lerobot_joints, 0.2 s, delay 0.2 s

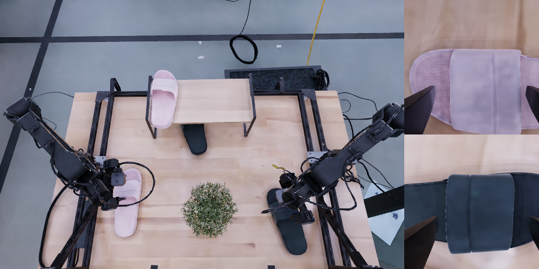R joints 36 67 37 -43 -6 27, -147 -287 81, -25 17 -96, 96 19 -21, 79. L joints -44 50 26 -51 -18 -49, -77 308 77, 3 -40 -91, -99 -10 1, 79. Camera -293 3 1050, 40 1 -92, 0 -100 -2
{"right_j1.pos": 36.3, "right_j2.pos": 67.2, "right_j3.pos": 36.6, "right_j4.pos": -43.4, "right_j5.pos": -6.2, "right_j6.pos": 26.9, "right_grip.pos": 98, "left_j1.pos": -44.2, "left_j2.pos": 50.2, "left_j3.pos": 26.3, "left_j4.pos": -50.8, "left_j5.pos": -17.7, "left_j6.pos": -48.7, "left_grip.pos": 99}

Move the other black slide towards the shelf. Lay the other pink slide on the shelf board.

{"right_j1.pos": 37.3, "right_j2.pos": 69.8, "right_j3.pos": 34.0, "right_j4.pos": -38.3, "right_j5.pos": -5.7, "right_j6.pos": 28.2, "right_grip.pos": 100, "left_j1.pos": -43.7, "left_j2.pos": 52.2, "left_j3.pos": 22.6, "left_j4.pos": -45.1, "left_j5.pos": -17.6, "left_j6.pos": -48.7, "left_grip.pos": 100}
